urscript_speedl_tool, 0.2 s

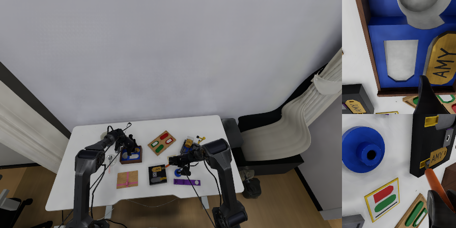R -18 970 366, -66 75 9, -75 -65 -13, 12. L -265 990 475, 31 95 5, -9 -2 100, 36. Camera 1058, -2 79 62, 100 2 0

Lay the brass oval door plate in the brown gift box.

speedl(in_tool([0.000, 0.000, 0.000, 0.00, 0.00, 0.00]), a=5) # right
rq_move(255) # right
speedl(in_tool([-0.003, -0.001, 0.001, 0.00, 0.00, 0.00]), a=5) # left
rq_move(165) # left
